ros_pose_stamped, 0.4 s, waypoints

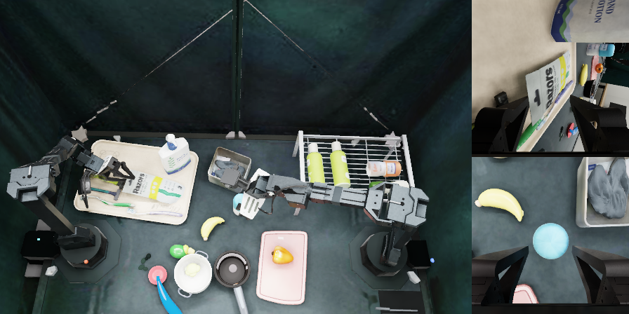R 138 -28 104, 13 35 -93, 94 -35 0, 54. L 218 350 59, -27 -79 -56, -18 -53 83, 54. Camera -297 3 1304, 44 0 -90, 3 -100 1
right_pose: {position: {x: 0.1384, y: -0.0284, z: 0.1044}, orientation: {x: -0.807, y: -0.560, z: -0.156, w: 0.109}}
right_gripper: {position: 0.0541}
left_pose: {position: {x: 0.2175, y: 0.3504, z: 0.0594}, orientation: {x: 0.870, y: -0.144, z: -0.077, w: 0.465}}
left_gripper: {position: 0.0536}

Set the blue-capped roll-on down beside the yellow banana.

right_pose: {position: {x: 0.1525, y: -0.0819, z: 0.1665}, orientation: {x: -0.906, y: -0.385, z: -0.124, w: 0.124}}
right_gripper: {position: 0.0552}
left_pose: {position: {x: 0.2235, y: 0.3674, z: 0.0712}, orientation: {x: 0.885, y: -0.152, z: -0.069, w: 0.434}}
left_gripper: {position: 0.0552}
